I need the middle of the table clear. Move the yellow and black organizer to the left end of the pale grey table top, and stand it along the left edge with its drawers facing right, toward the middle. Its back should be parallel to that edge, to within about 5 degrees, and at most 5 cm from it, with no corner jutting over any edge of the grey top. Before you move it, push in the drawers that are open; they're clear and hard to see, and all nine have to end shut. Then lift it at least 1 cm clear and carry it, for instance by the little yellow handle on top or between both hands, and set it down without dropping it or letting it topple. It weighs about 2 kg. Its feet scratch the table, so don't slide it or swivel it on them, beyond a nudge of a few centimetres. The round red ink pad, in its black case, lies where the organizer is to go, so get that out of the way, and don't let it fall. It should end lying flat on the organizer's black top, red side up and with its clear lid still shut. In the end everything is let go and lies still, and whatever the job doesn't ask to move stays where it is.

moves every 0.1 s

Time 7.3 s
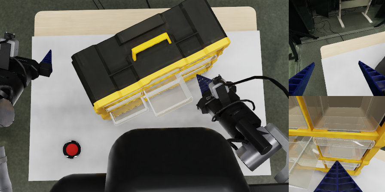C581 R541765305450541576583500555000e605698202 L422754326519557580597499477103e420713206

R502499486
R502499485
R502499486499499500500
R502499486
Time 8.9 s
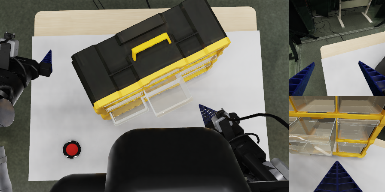C581 R541765282449544574583500556000e604690185 L422754326519557580597499477103e420713206

R490499489
R488499490499500499500
R489500490
R488499490
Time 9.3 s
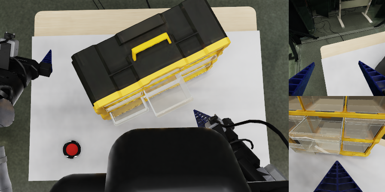C581 R537765278450545574582500557000e601690181 L422754326519557580597499477103e420713206

R488500489499499500500
R488500490
R491500493
R490500497
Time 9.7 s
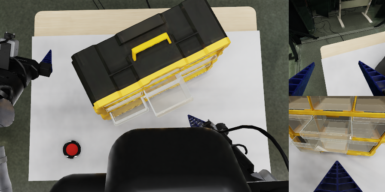C581 R533765275449545573582500557000e598691178 L422754326519557580597499477103e420713206

R487500500
R485499501
R485499502500499499500
R485499502
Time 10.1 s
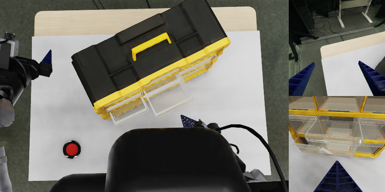C581 R527765275449546573582500558000e594693178 L422754326519557580597499477103e420713206

R484498503
R489499501
R493499506
R494500511
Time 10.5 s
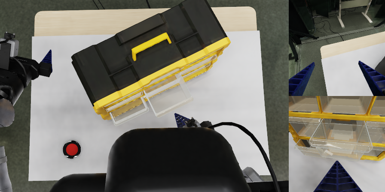C581 R523765277449546573582499558000e592696178 L422754326519557580597499477103e420713206

R493499514501501501500
R493500513
R493501513
R495500509
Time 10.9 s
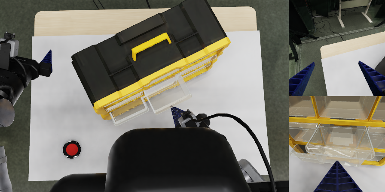C581 R521765282449545573582500557000e589700182 L422754326519557580597499477103e420713206

R495500509501500501500
R495501511
R494499512501501501500
R495499511
